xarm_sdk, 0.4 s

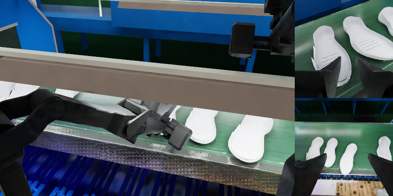R 355 -205 303, 76 2 -65, 2 -100 -1, 86. L 408 12 49, 80 -29 -52, -43 -89 -17, 30. Camera -194 -80 496, 83 22 -51, 26 -97 0
right.set_servo_cartesian([355.3, -205.0, 302.8, -179.1, -49.7, 0.7])
right.set_gripper_position(850)
left.set_servo_cartesian([408.4, 12.0, 48.7, -162.2, -57.0, -40.9])
left.set_gripper_position(294)

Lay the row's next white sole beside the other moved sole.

right.set_servo_cartesian([355.3, -205.0, 302.9, -179.1, -49.8, 0.8])
left.set_servo_cartesian([387.4, 21.5, 75.6, -171.0, -67.7, -34.1])
left.set_gripper_position(829)
